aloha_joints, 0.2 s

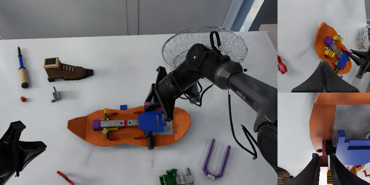R joints 19 129 -97 35 59 88, 425 -52 70, 0 50 -87, -100 -3 -1, 15. L joints 7 71 -27 -70 40 10, 273 211 154, 56 -49 -67, 50 -44 74, 0. Camera 83 -6 643, 56 -2 -83, -3 -100 0
[0.126, 1.235, -0.470, -1.217, 0.697, 0.177, 0.00, 0.329, 2.248, -1.697, 0.617, 1.021, 1.539, 0.15]

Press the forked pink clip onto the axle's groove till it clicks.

[0.126, 1.235, -0.470, -1.217, 0.697, 0.177, 0.00, 0.312, 2.223, -1.699, 0.610, 1.048, 1.541, 0.26]
